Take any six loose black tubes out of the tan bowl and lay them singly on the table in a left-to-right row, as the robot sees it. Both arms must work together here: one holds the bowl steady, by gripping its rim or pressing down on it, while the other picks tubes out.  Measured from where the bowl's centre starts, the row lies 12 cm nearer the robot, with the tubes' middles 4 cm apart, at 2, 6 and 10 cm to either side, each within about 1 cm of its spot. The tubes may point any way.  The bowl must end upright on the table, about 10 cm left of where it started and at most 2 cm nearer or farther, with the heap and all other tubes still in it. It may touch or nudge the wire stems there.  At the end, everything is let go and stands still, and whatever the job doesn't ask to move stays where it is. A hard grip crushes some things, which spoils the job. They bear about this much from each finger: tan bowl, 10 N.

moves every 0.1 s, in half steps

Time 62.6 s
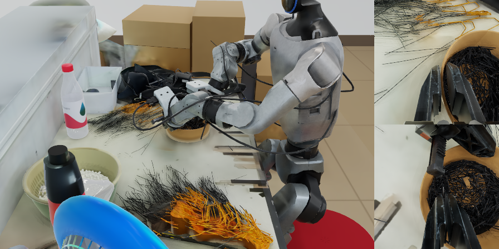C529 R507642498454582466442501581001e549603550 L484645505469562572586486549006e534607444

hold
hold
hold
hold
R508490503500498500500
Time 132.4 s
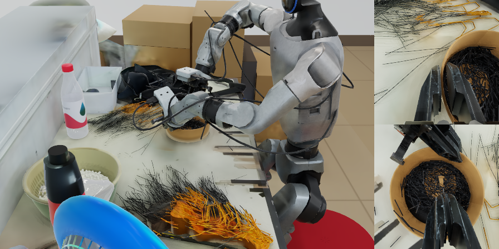C529 R501636511464582455424502564001e545575559 L484645504469562572586486549006e534607444

R527500517
R527502517
R531504517
R531504517
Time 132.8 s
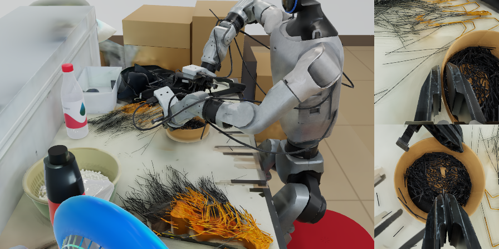C529 R505636514463581455424501565001e549572560 L484645504469562572586486549006e534607444

R530506519
R532506519
R532506519
R534506519
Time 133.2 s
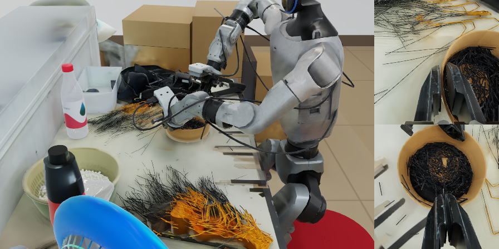C529 R510636517463581455424501565001e553568561 L484645504469562572586486549006e534607444

R534506519
R534508519
R534508519
R534510519
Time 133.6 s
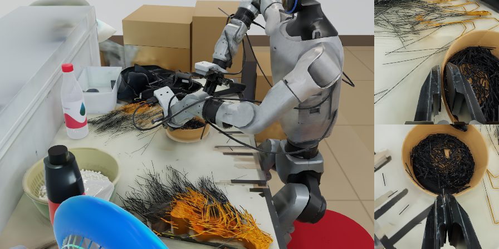C529 R514636520462581455424501565001e556564561 L484645504469562572586486549006e534607444

R536510521
R536510519
R536510521
R536514519
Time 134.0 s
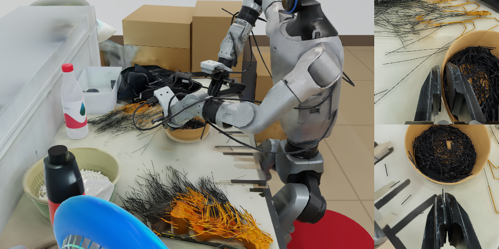C529 R518636523462581454424500564001e558561561 L484645504469562572586486549006e534607444

R536518521
R536522523
R538524526
R536522525
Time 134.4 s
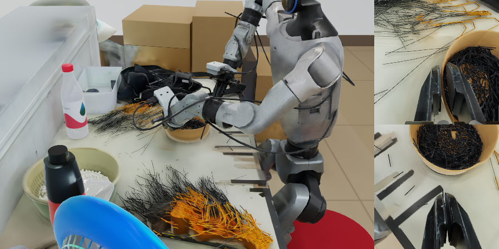C529 R523638526463580453423501564001e559561561 L484645504469562572586486549006e534607444

R536524525
R536526525
R536528523
R534526521
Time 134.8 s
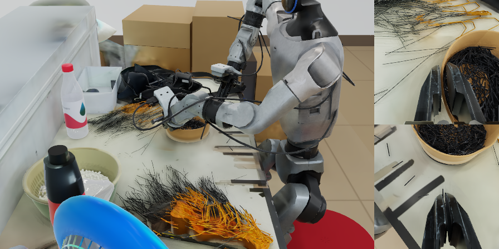C529 R526641529462580454423501564001e559562561 L484645504469562572586486549006e534607444

R532524521
R532522519
R529524517503500494500
R527526513503500494500
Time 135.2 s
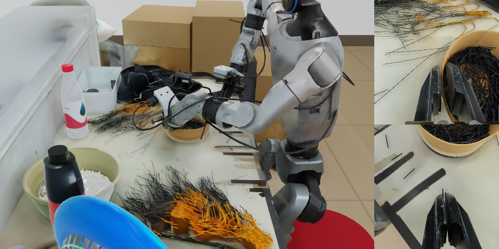C529 R528643530462580453423500564001e559563561 L484645504469562572586486549006e534607444

R525528512503502494500
R525526512503502492500
R525524512503502492500
R525522512503502492500
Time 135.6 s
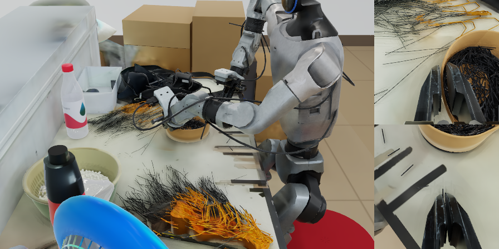C529 R528645531461580453423500564001e559566562 L484645504469562572586486549006e534607444

R525522510503502492500
R525522510503500494500
R525522510503500492500
R525520510503500492500
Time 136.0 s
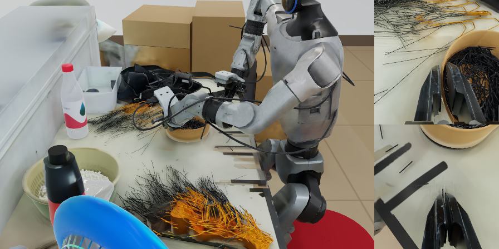C529 R529648531461579453423500564001e559568562 L484645504469562572586486549006e534607444

R525520510503502492500
R525522510503502492500
R525520510503502492500
R525518510503500492500
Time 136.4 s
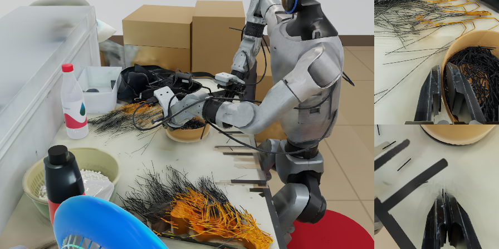C529 R529649531461579453423500564001e559569563 L484645504469562572586486549006e534607444

R525520508503500492500
R525520508503500492500
R525518508503502492500
R525514510503502492500
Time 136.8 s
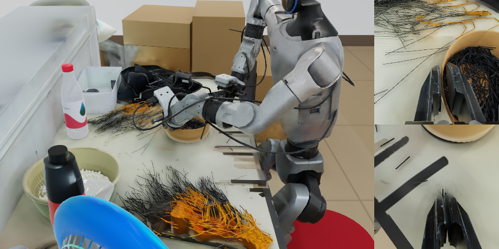C529 R529650532461579454423500564001e559571563 L484645504469562572586486549006e534607444

R525512508503500492500
R524512506503500492500
R524512506503500492500
R520508506503500494500
